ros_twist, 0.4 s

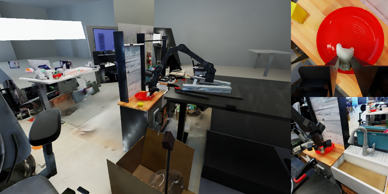R 470 134 139, 23 26 -94, 69 -72 -3, 23. Camera 1 1207 593, 40 -83 -38, -90 -43 0

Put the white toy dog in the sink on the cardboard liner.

twist: {linear: {x: 0.004, y: 0.000, z: 0.092}, angular: {x: 0.00, y: -0.01, z: 0.00}}
gripper: {position: 0.012}
